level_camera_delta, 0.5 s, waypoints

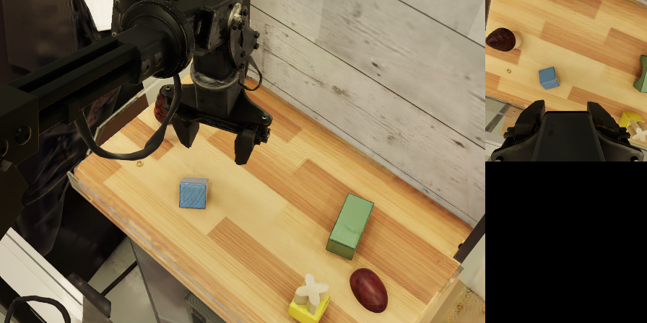R -25 466 320, -1 100 -2, 94 1 -35, 45. Camera 587, 0 84 54, 100 0 0

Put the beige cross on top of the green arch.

R588542379502526498501
